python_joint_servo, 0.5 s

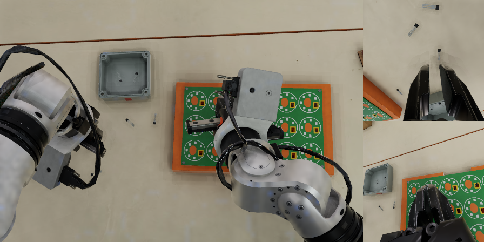R joints -44 -16 25 -6 75 51 -59, 358 -16 73, 75 19 -64, 16 -98 -12, 1. L joints -98 44 -116 39 84 -60 25, 318 180 26, 0 -3 -100, 49 87 -3, 14. Camera 163 -12 690, 26 9 -96, 1 -100 -8
right.servo_j([-0.761, -0.274, 0.442, -0.111, 1.303, 0.883, -1.024])
right.gripper.move(0.001)
left.servo_j([-1.709, 0.766, -2.019, 0.678, 1.463, -1.042, 0.431])
left.gripper.move(0.014)

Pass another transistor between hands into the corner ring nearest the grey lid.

right.servo_j([-0.781, -0.187, 0.509, -0.008, 1.193, 0.812, -1.117])
right.gripper.move(0.000)
left.servo_j([-1.706, 0.771, -2.027, 0.679, 1.466, -1.049, 0.417])
